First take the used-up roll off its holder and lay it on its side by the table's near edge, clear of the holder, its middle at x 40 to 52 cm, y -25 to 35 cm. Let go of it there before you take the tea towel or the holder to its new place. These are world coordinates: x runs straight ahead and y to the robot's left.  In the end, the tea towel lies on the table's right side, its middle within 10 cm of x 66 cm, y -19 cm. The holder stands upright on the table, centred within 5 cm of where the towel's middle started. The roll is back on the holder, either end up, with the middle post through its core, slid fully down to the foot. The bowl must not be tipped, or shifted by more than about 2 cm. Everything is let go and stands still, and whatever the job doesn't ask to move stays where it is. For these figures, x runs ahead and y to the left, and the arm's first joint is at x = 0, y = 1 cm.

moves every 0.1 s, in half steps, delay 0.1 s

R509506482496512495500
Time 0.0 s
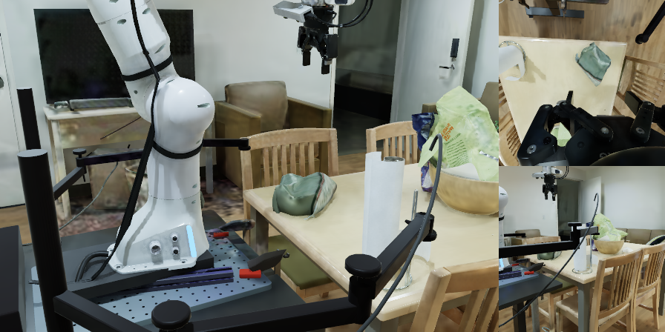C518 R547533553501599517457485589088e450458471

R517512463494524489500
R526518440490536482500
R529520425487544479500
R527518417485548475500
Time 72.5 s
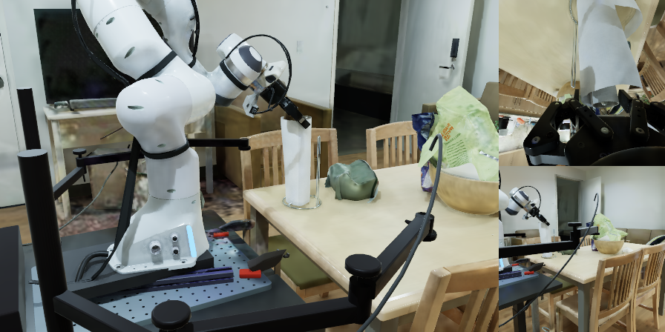C518 R547574586570571509491496599078e428474513

R477370495497500503510
R486390522505512513500
R497420546510522522500
R511464568517532530500
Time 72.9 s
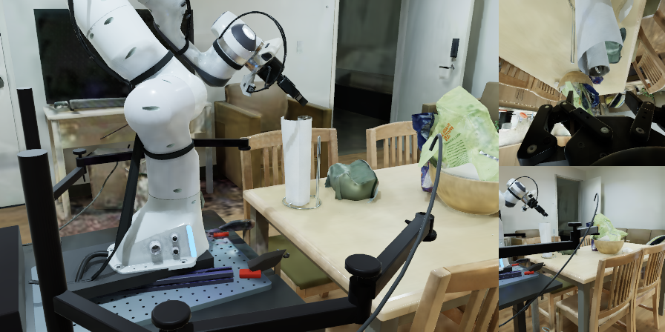C518 R545556588572569508495494600088e426472506

R519492580521538537500
R525508591524540540500
R526512595527542542500
R525508597529542541500
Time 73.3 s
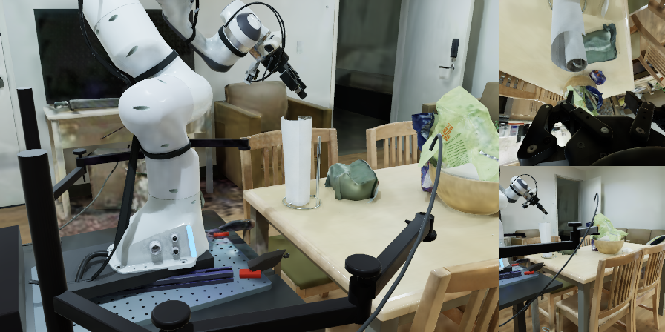C518 R549556599565576503515484598088e434471513

R523502598531542540500
R522502596530540538500
R524504593529540536500
R526512588529540535500
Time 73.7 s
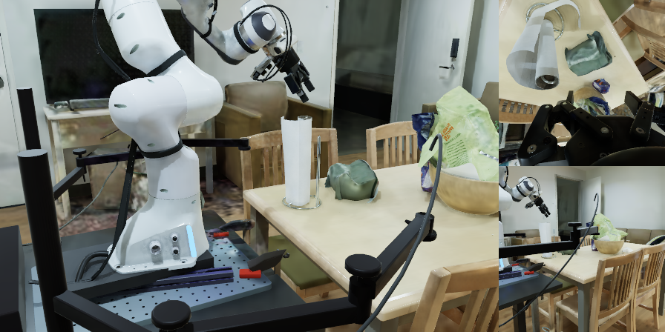C518 R554561612553585502537475589088e446474523

R534518586528542533500
R538528580527542531500
R542536579526540527500
R531522566520530521500
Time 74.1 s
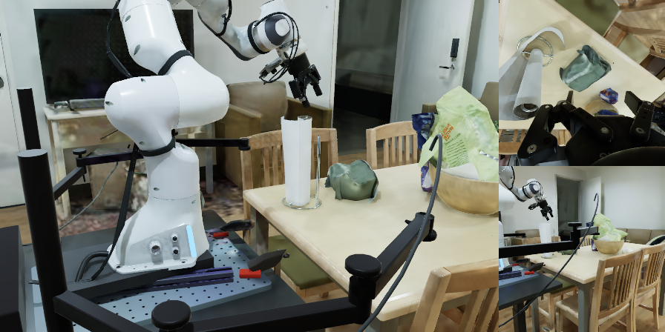C518 R559568621540591504559470575088e455480532

R532526563517526519500
R530528564520526521500
R528522562520524521500
R533526559522524520500
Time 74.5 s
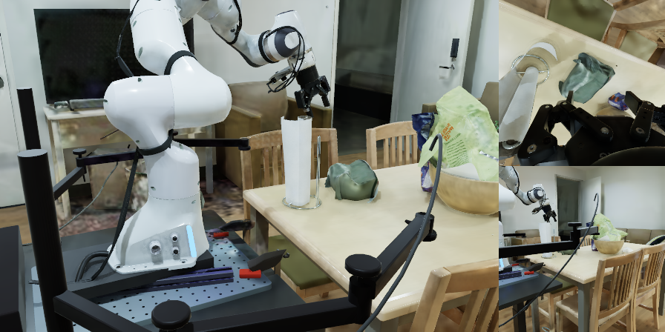C518 R565579626534594505572470563088e462488540

R535530558522524520500
R535532560524524519500
R538536561524524519500
R538536563524524519500
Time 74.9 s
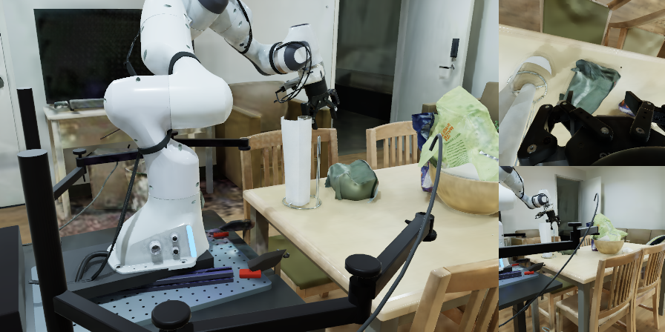C518 R571590629528596508582472550088e469496545

R541536564524522519500
R529512560520514514500
R527506561520514514500
R521500562520514514500
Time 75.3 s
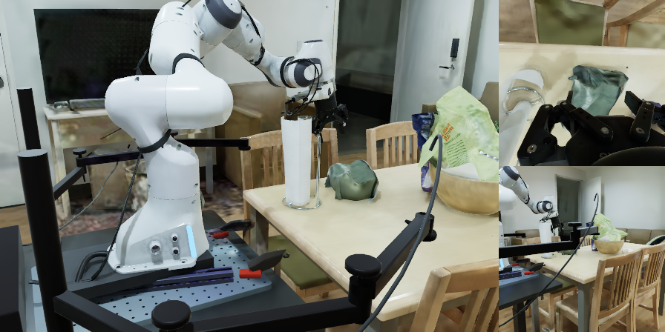C518 R577602631523597511589475538088e476504549

R518496564522512514500
R517490562519510512500
R514480559518506511500
R511472557516504509500
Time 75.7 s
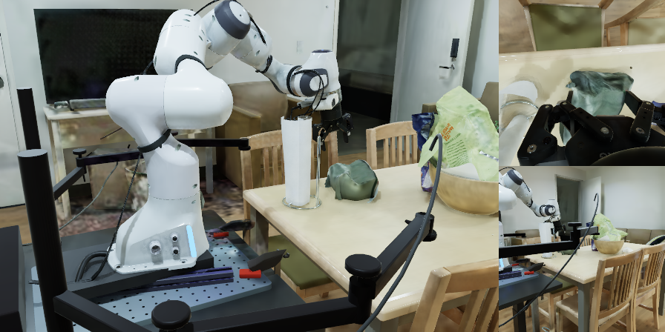C518 R580610633520597514593477530088e481510551

R507466557516504509500
R504462556515502507500
R504460554515502507500
R503458552515500507500
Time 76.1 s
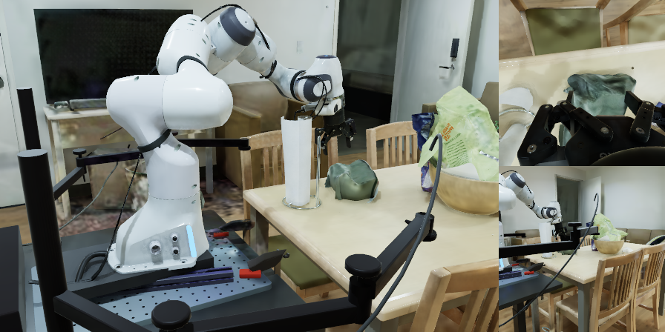C518 R582613635518597515594478525088e484514551

R503458552515500507500
R503456552515500507500
R500452551515498506500
R498446549513498506500
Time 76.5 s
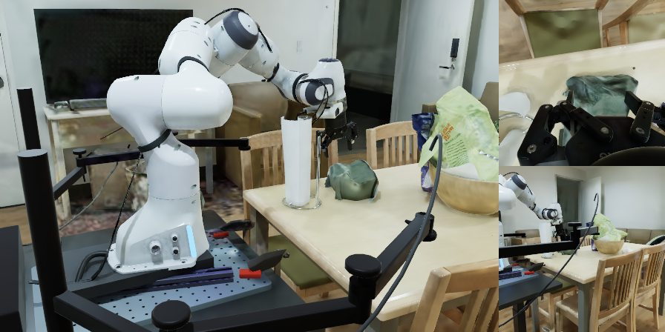C518 R583616635517597516595479523088e486516551

R495442548512496504500
R493440549512496504500
R493440547512496504500
R493440547512496504500
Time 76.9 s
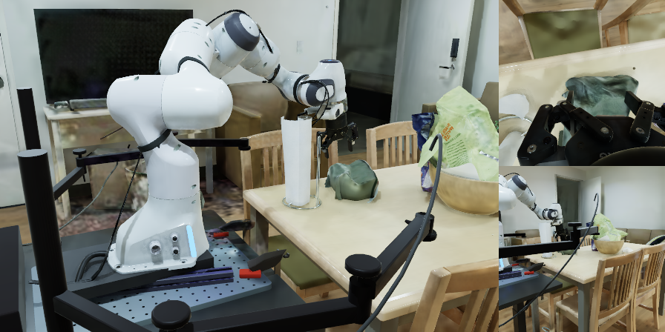C518 R583614638517597518595480522088e487517551

R496446537510496503500
R498460520505496502500
R498474505
R499488496
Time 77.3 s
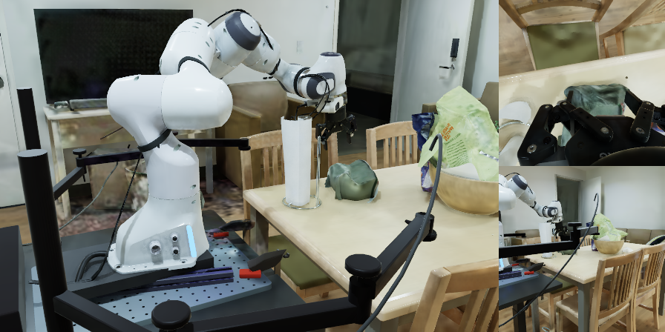C518 R583609642515596522595480522088e487516551

R498498494
R498504494
R498504494
R498504494
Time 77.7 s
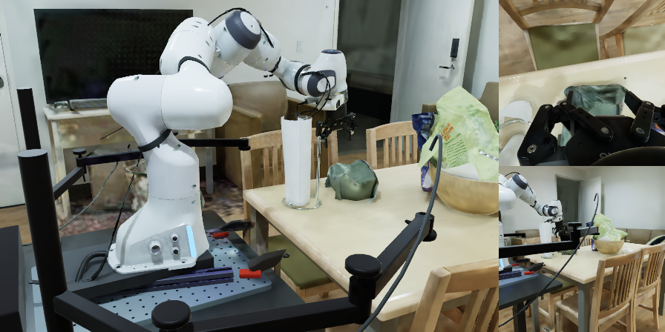C518 R583608642515596522595480523088e487515551

R498504494
R499504496
hold
hold
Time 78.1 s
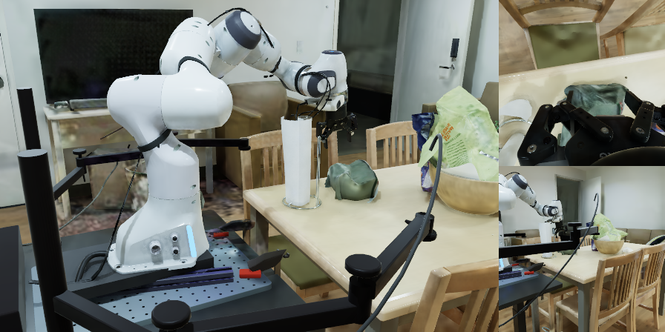C518 R583609641515597521595480523088e487515551

hold
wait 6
R502526506
R505556513500498500500
R506566517
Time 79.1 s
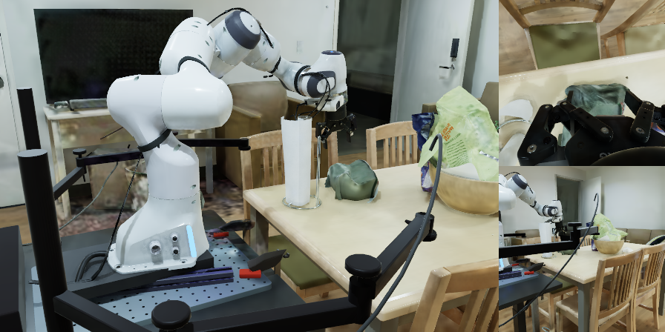C518 R582610641514597521595481523088e487517551

R512588523
R519600531
R522588533
R528592533
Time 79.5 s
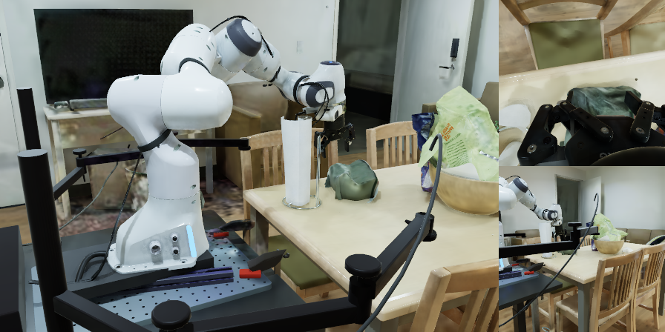C518 R582621642514597520595482524088e489523552

R532596531502498499500
R527576531
R528558507500500500500
R527540487499502503500
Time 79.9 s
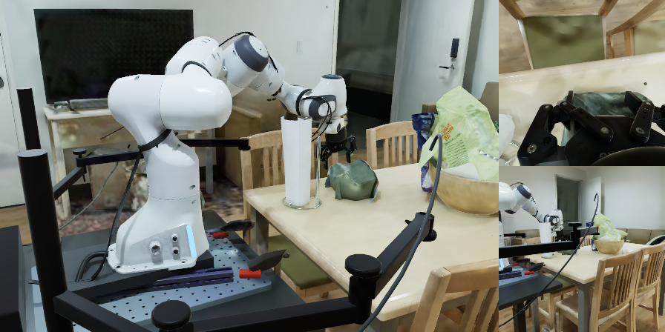C518 R585631642514597519595481526088e493531552

R527524461494502506500
R529512442491502510500
R528510423486500513500
R528508408482500515500
